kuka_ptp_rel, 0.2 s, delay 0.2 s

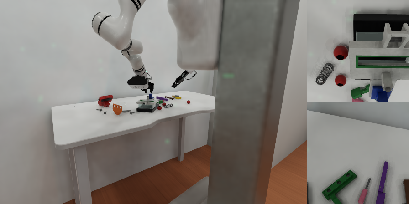R joints 13 75 -133 -102 33 29 35, 379 -209 114, 56 32 -76, 39 -92 -10, 22. L joints -16 -99 -50 -95 -46 34 12, 343 39 107, 42 -59 -69, 79 61 -4, 26. Camera -428 576 273, 78 -58 -24, -60 -80 0

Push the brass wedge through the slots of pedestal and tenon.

R: PTP_REL {A1 -3.51, A2 2.84, A3 1.94, A4 3.11, A5 -3.88, A6 -3.85, A7 -0.58}
R: GRIP(22.8)
L: GRIP(26.0)
